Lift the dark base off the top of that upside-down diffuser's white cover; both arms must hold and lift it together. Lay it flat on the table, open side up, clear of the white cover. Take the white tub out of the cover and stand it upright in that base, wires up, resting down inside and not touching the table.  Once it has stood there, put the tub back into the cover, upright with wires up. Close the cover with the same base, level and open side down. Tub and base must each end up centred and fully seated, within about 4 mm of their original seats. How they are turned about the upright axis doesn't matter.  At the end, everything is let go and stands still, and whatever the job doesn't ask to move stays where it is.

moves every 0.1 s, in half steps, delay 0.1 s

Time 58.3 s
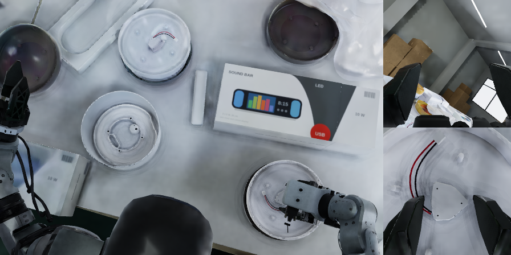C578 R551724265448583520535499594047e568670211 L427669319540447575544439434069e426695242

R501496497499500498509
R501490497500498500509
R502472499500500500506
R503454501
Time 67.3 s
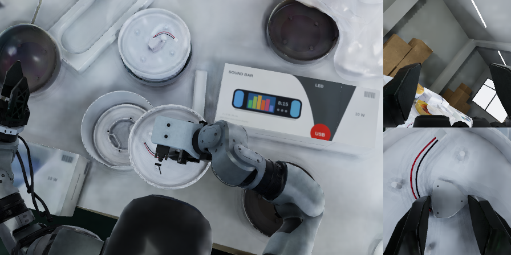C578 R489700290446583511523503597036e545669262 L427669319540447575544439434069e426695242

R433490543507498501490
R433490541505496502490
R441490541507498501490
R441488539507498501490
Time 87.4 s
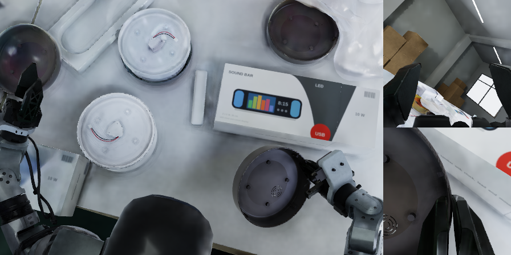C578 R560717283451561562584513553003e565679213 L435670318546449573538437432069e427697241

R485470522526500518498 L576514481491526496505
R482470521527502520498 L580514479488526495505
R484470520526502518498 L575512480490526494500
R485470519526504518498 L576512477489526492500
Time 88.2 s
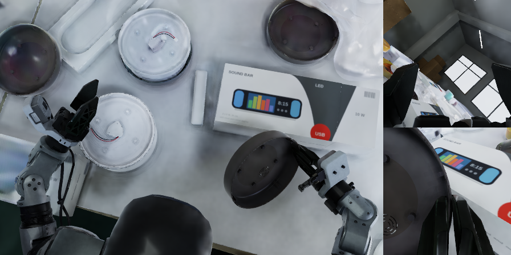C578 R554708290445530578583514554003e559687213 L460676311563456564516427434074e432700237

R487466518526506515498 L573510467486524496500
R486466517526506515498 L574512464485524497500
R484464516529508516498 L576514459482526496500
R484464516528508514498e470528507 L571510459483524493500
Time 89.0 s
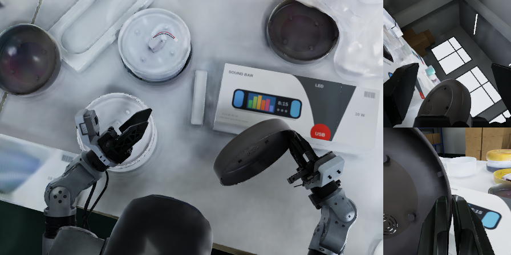C578 R550699296452494587586512549003e550695215 L484681299576466555499414448074e439703232

R495454521531510511498 L567520452474524489500
R496460518527510508498 L555514459478520489500e533506482
R498462517526510506498 L551516463479518491500e533506485
R498464517523508505498 L545518466481518494500
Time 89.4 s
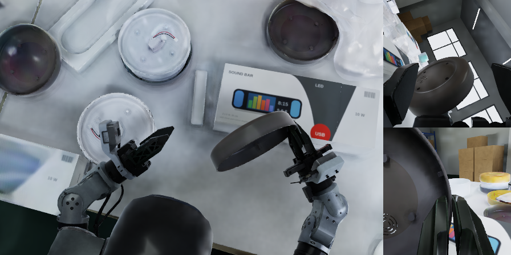C578 R549693300458478588589510545003e546698218 L493685293581470551491408461074e443703228

R496464518522508504498 L544518467484516495500
R497472515518506504498 L538518470484514495500
R494480510513502502498 L526512481488510495500
R492486507510500501498 L523510483491510496500
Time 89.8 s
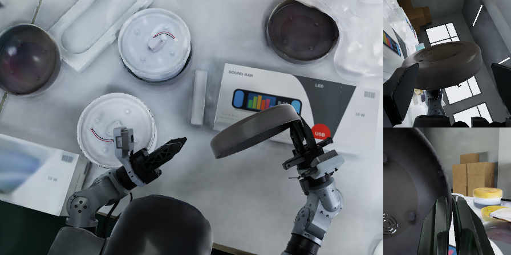C578 R550688302464467587591507541003e544699222 L498688289584473548487406470074e446704227

R489488506510500501498 L521508484491508496500
R488488504511500503498 L522508481491508496500
R488488504511498503498 L521506484492508498500
R488488504510498501498 L521506484494508497500
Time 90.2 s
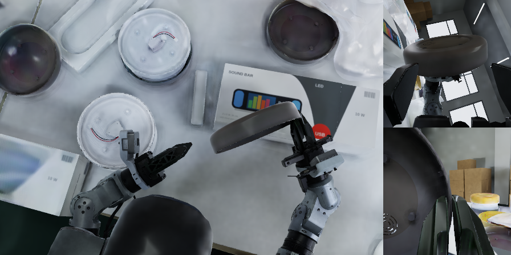C578 R550687303466463586592507539003e543699223 L500690288585475546486404474074e447704226

R488488504510498501498 L519506485494508497500
R488488504510498501498 L518504483493508495500
R488490504508496502498 L515502485494506497500e519502494
R488490504505496502498 L512500489495504496500e518502495
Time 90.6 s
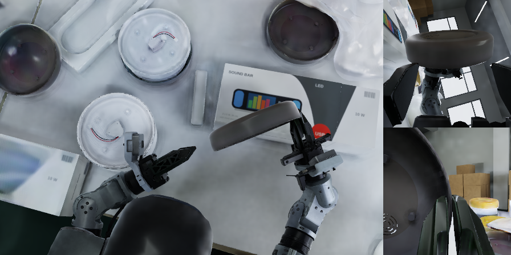C578 R550686304467459585592506538003e542699225 L502691286586476544485404477074e448704226

R488492502 L510498493
R489492501 L506500494
R488492502 L506498494
R489492501 L506496494
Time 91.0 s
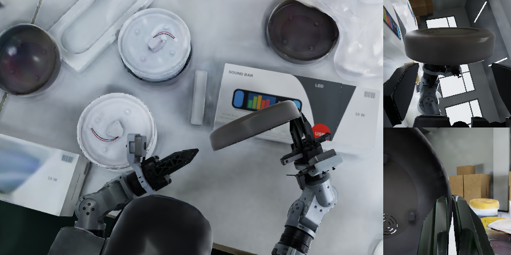C578 R550686304467459585592506538003e542699225 L503691286586476544484404479074e449704225

R489494501 L506496494
R491494500 L503498496
R494496501 L503498496
R497498499
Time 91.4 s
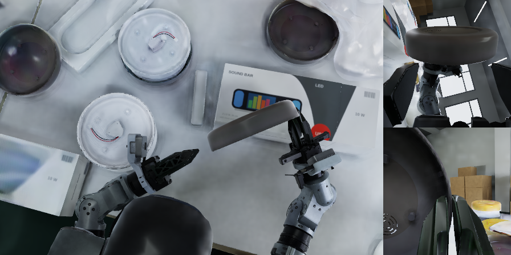C578 R549685304466457584592506540003e542699225 L503691286586476544483404479074e449704225

hold
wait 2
R486500508 L494498510
R473498517502496499498 L489496517
R462498523 L484496525
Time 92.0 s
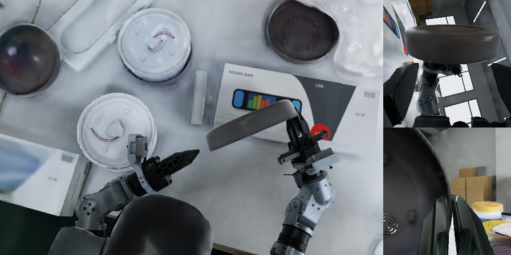C578 R547685305466456583591506541003e541700226 L504691286587475543483404479074e449704226

R461500525501494497498 L482494530
R466504521 L490492528
R473502517 L497492524
R485504510 L503494519
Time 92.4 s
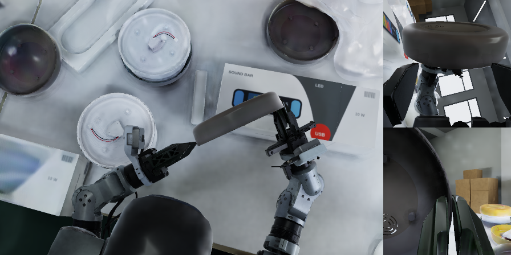C578 R541684308463456582590505543003e539700229 L502690289587475543483404480074e448705230

R492502507 L508496514
R488504504498496496498 L507494510e520504507
R483508502496494497498 L506494506e519504506
R480508502496492497498 L504496503502502499500
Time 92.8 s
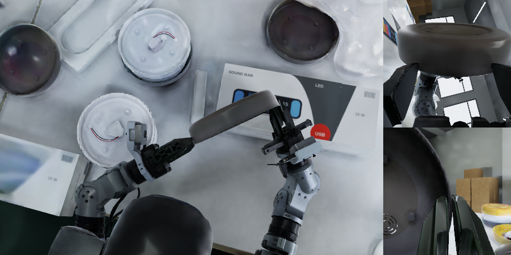C578 R540684309463456582590505544003e539700229 L503689291586475544482404480074e449705231

R479508500496492497498 L504494503
R477508499498490496498 L504494503504502500491
R474508498498488496498 L504490503504500498491
R469508497499486494498 L504490500504500498494
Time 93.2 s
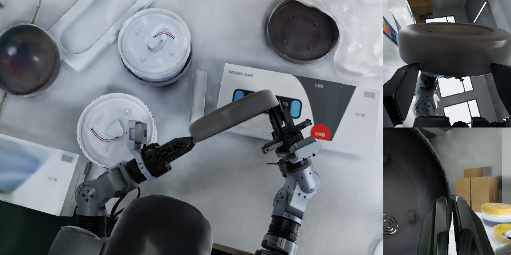C578 R540685309463456582590506543003e539700229 L503690292587476544483403480070e450706232

R467508498499486494498 L504490500
R467508498499486494498 L504490500
R467508498499488494498 L504492500e515502506
R469510497497488495498 L504492500e513502507
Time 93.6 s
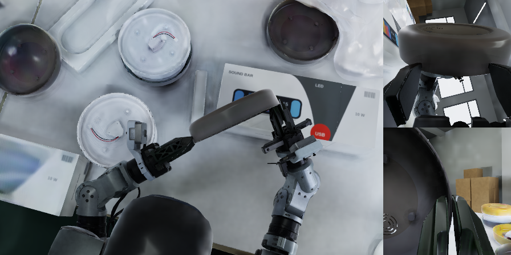C578 R540684309463456582590506544003e539700230 L503689292586475544483404480068e451706231

R469510497497488495498 L504492500
R469510497497488495498 L506492499
R469510497497486495498 L506492499
R469510497497486495498 L506492499
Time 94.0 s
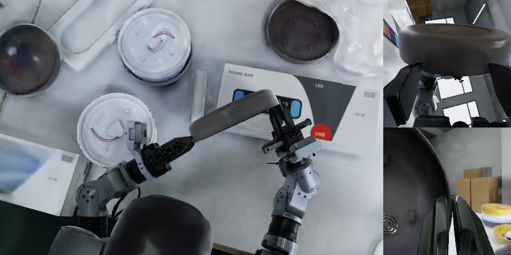C578 R540684309463456582590506543003e539700229 L503689292586475545482404480067e452706231

R469510497497486495498 L506492499
R469510497497488495498 L506492499
R469510497497488495498 L506492499
R469510497499488494498 L506492499
R469510497499486494498 L506492499
R469510497497486495498 L506492499
R469510497497486495498 L506492499
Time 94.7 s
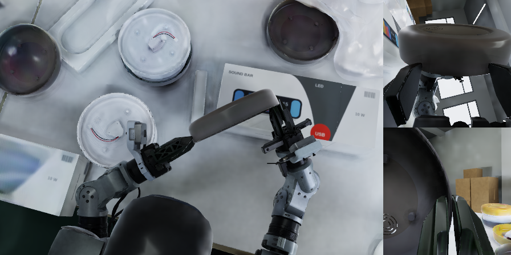C578 R540684309463456582590506543003e539700229 L503689292586475545482404480067e452706231

R469508497498488496498 L506492499
R468508495500488496514 L504492500
R467506493500490496505 L504492500
R466508491500490496508 L504492500
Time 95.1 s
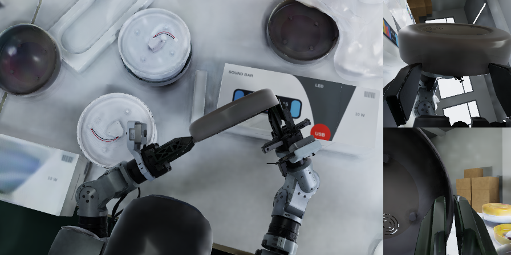C578 R539684309463456582590506544009e539700229 L503689292586475544483404480067e452706231

R466506491497490495500 L504492500
R459506491497488495516 L504492503
R456508490497488495512 L505492502
R456508490498490496519 L504492503
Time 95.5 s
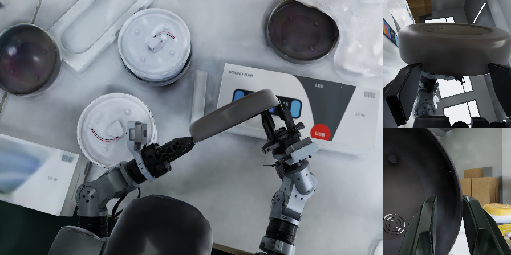C578 R538684308463456582590506544024e538700228 L503689292586475544482404480067e452706231

R458508489497490495513 L503492501
R454508491504488498512 L495492503513500502500
R453510494511486499505 L488492504523500508500e499502514
R445516491506478490500 L475492504531502515500e485502522
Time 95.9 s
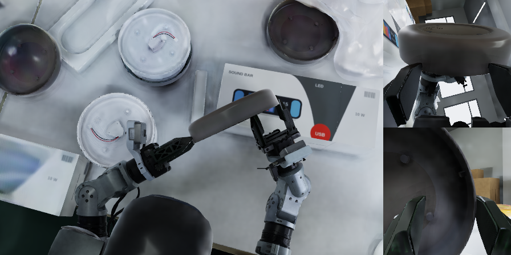C578 R535684307463454581590505544045e536701227 L503689292586475543484404477067e451706232

R441522489499470478500 L466494505536502519500
R440522487489466467500 L465492503533504519500
R444522489483466461500 L471492505529502516500
R442524490483466461500 L468492508530502518500
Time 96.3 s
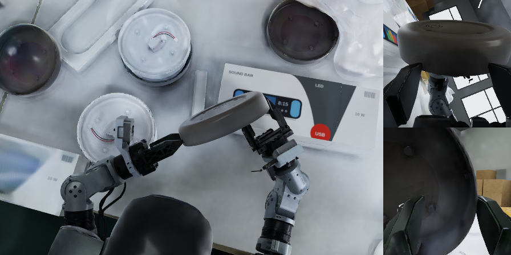C578 R529685306450459576585496553047e538700228 L497690292590478537493408461067e446705235

R440528489485464465500 L460496510534504520500
R433534489489462467500 L455500513539504522500
R432538487489462467500 L451502515540506524500
R432542487489462467500 L450502516541506525500
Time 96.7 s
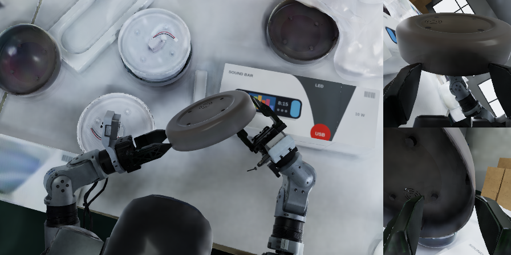C578 R523688306433474570574485565047e543698229 L491691292594485529503416446067e438703238

R431544485489460467500 L447500520541506525500
R431542483489460467500 L449498519540508524500
R433540482490460469500 L448498517540512524500
R434540479491458466500 L448496517539514526500
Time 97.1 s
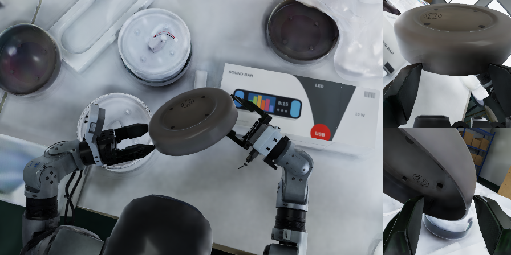C578 R516692307420489559560476576047e545696234 L482694293598497521513430430067e430698242

R436536478494458467500 L448494517540516524500
R437536475494458467500 L450494516538516525500
R437532475494458469500 L449494514538518525500
R438530474495458466500 L450494513537522526500
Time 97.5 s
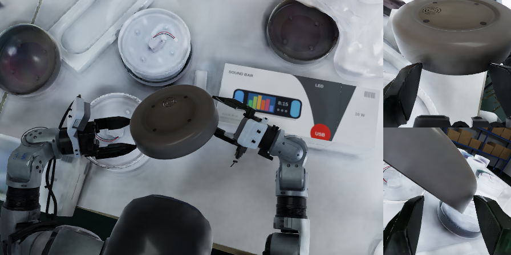C578 R508695306411505545541469586047e546693239 L473696295599512512517446417067e423692246

R437528473497458465500 L449494514537524526500
R438526470500458466500 L449494514537526526500
R438524470502456465500 L449490514537526526500
R438520470502456470500 L451490515537528526500e478448526
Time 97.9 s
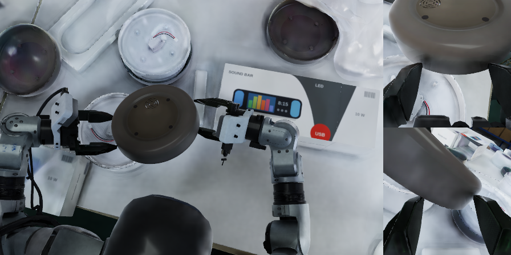C578 R501698305407524528518463591047e546690245 L463699296596529502514462409067e418685250

R438516470501458472500 L451490515537528526500e480448527
R443514470497464479500 L458488516539528522500
R449510473493468483500e486474533 L467486518540526519500
R445508478486474487500e482474535 L464488522542524523500
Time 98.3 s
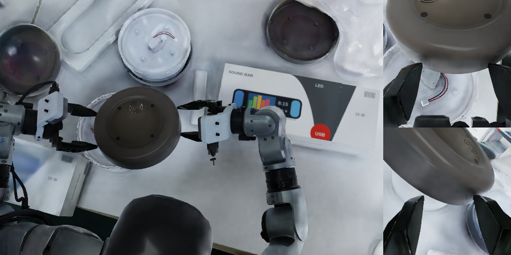C578 R495701302409541510494463593047e544686251 L454701298588546494505478403066e415677253

R438506481482478492500 L461488525543522525500
R431498494475490500500 L461490528535514518500
R432488500471498505500 L464490526526506513500
R438482504475500509500 L475488525519502506500
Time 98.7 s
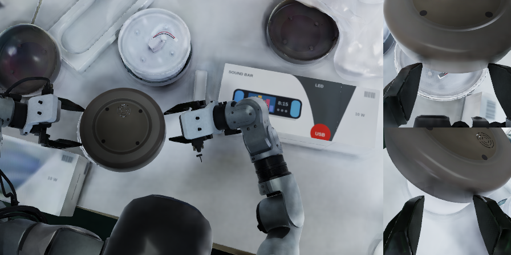C578 R488705300413549497484477596046e541682256 L445703300579561493497493400066e414671256

R449484503473502510500 L484484525518500504500
R453486501475500509500 L488486525518500504500
R456486499475500509500e471478522 L493486524518500504500
R461484496484496509500e480480518 L496484522515502503500e500474509
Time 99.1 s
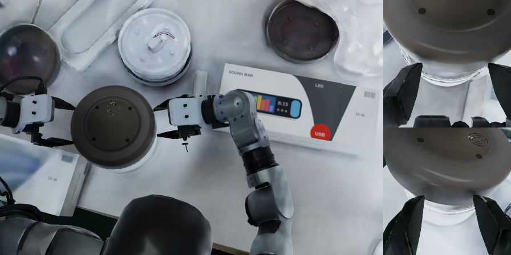C578 R483705302412547494489493599046e536680260 L441705301575566496499495400066e414669256

R467492493493494508500 L502484520514502501500e499472510
R474496494499494507500 L508486519514502497500
R477498495502496508500 L512490518512500493500
R477498495504494507500 L510490519513502495500
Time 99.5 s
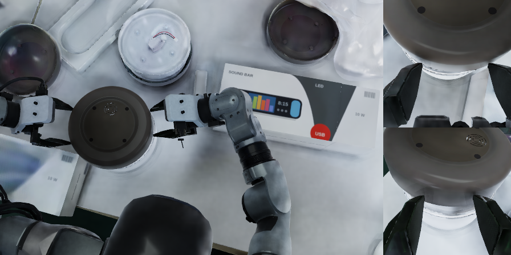C578 R482706302412546492490499599046e535678261 L440707301572569496498496400066e414666257

R476496493504494507500 L510490518514502497500
R475494491504494507500 L510486518514502497500e501486506
R476488493504492507500 L508480519514502497500e501484506
R476486493503492505500 L510476518512502493500
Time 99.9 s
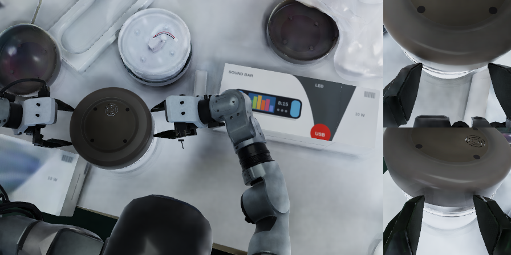C578 R481707302411546492490498600046e534678261 L440709301571570496498496400066e414666258

R478488494503494505500 L510474519514500492500
R478484494503494505500 L511472521514502492500
R478484494503494505500 L511472521514502492500
R479486495503494505500 L512470523515502494500
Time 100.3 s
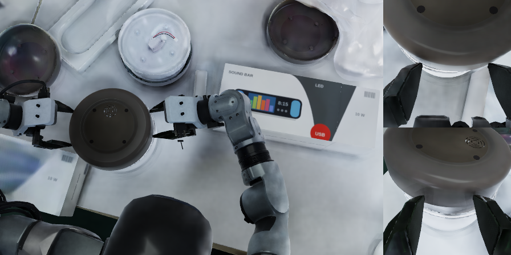C578 R481708302411546492490498599046e534678261 L439710301571570496499495400066e414665258

R478486494503494505500 L511474521515502494500
R478486494503494505500 L511474521515502494500
R478486494503494505500 L511472521514502492500
R478486494503494505500 L511472521514502492500
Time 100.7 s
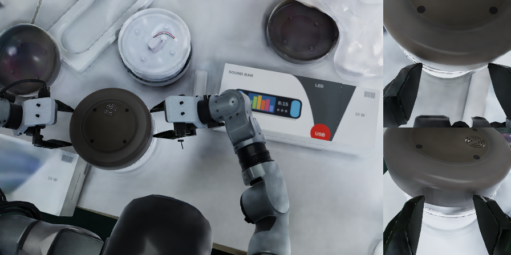C578 R481707302411546492490498599046e534678261 L439710301571570496499495400066e414665258

R478486494503494505500 L511472521514502492500
R478486494503494505500 L511474521515502494500
R478488494503494505500 L511474521515502494500
R479492495507494510500 L512474523519502497500
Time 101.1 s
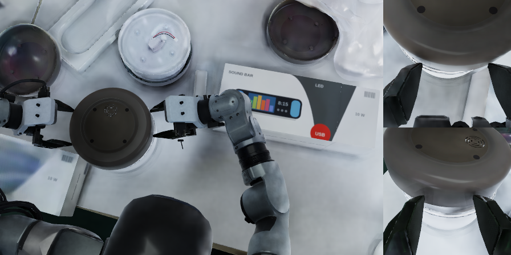C578 R481707302411546492490498600046e534679261 L439709301571570496499495400066e414665258

R480498497514494513500 L512474523523502501500
R480502497515494515500 L513474525527502504500
R482502501515494515500 L515470528529504503500
R482502501511494512500 L516472530524504498500
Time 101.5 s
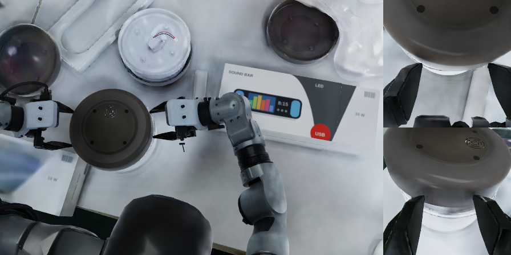C578 R481709302410543493489493599046e533679261 L439711301568573499499499400066e413664257

R483502498507494508500 L515478528520504496500
R481500494505494504500 L515482524518504495500
R478498494505494504500 L511486521516504496500e502494508
R477496495505492504500 L510486522516504496500e502494508
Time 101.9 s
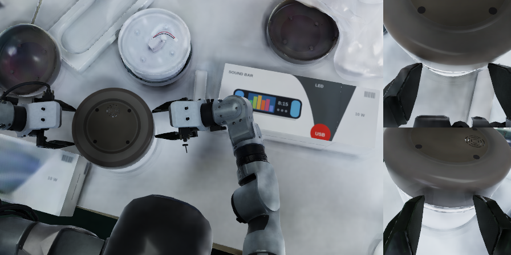C578 R482712303409541495490491599046e530679262 L440711301567574501499502400066e413664257

R478494494505494504500 L511482521515502494500
R478490494503494505500 L513476520514502492500
R478488494503494505500 L513472520514502492500
R479488495503494505500 L514472522514504492500
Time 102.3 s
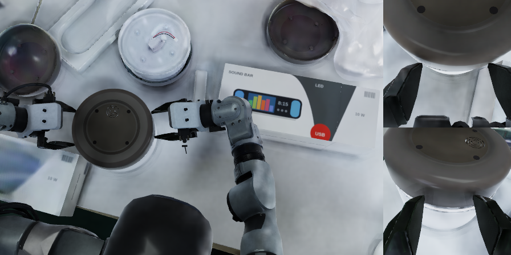C578 R481713303409541495490490599046e528678262 L440713301567575501499503400066e413663257

R479488495503494505500 L512472523515504494500
R480490493503494505500 L512472523515504494500
R477488492503492505500 L511472521513502495500
R477488492503492505500 L510472519513502495500
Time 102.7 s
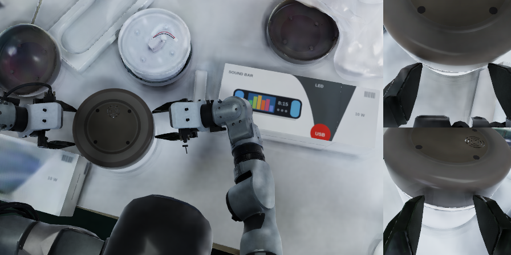C578 R482713303409541495491490599046e528678263 L440713302567574501498503400066e413663257

R478488494502492504500 L511472521513502495500
R479486495502494504500 L512472523515502494500
R479488495502494504500e497502499 L513470525515502494500
R479488495503494505500e499504498 L512470523515504494500
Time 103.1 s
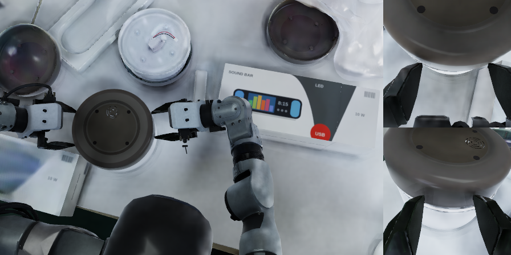C578 R481712303409541494490490599046e527677263 L440713301567575501499503400066e413663257

R479490495505494504500 L512470523515504494500
R479490495504494503500 L512472523514504492500
R478490494502494504500 L512472523514502492500
R478492494502494504500e499502498 L511472521515502494500
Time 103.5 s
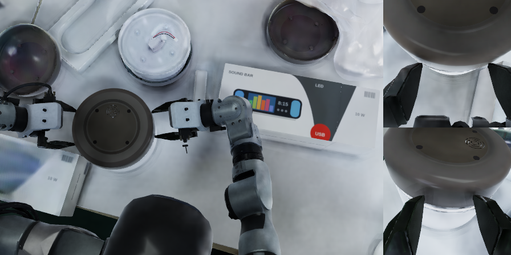C578 R482712303409541495490489599046e527677263 L440713302567574501499503400066e413663257

R477490492502494504500e499502498 L511474521513504495500
R480490493502494504500 L512470523515504494500
R481490494502494504500 L512470523515504494500
R477490492502494504500 L510474519513504495500
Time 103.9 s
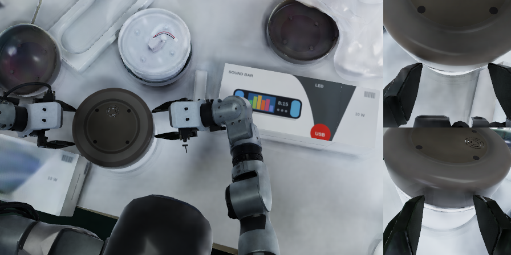C578 R481712303409541495490489599046e527678262 L440713302567574501499503400066e413663257

R480492493502494504500 L514472522515504494500
R480492493502494504500 L514472522515504494500
R479492491502494504500 L511472521515502494500
R480492493502494504500 L513472520515504494500
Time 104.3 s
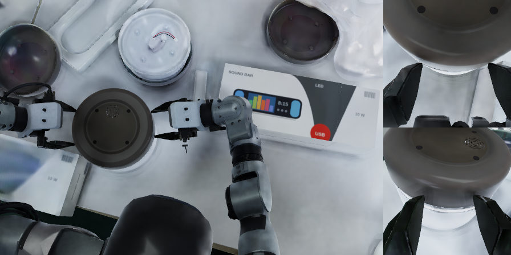C578 R481712303409541495490489599046e527678262 L440713302567574501499503400066e413663257

R480492493502494504500e496494505 L514470522515504494500
R481492494502494504500 L515470524515504494500
R481492494502494504500 L513470525515504494500
R479490495502494504500 L512470523515504494500
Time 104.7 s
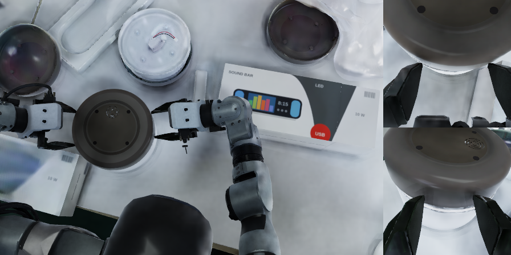C578 R481712303409541495490490599046e528678262 L440713301567574501499502400066e413663257

R478490494502494504500 L512472523515504494500
R478490494502494504500 L511472521515502494500
R478488494503494505500 L511472521515502494500
R477488492503494505500 L511472521515502494500
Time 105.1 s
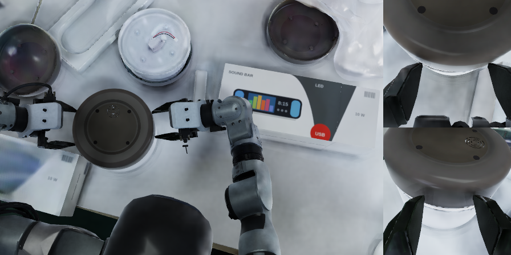C578 R482713303409541495490490599046e527678263 L440713301567574501499503400066e413663257

R478488494503494505500 L513470525515504494500
R478488494502494504500 L512470523515504494500
R479490495502494504500 L512470523515504494500
R478490494502494504500 L511472521515502494500
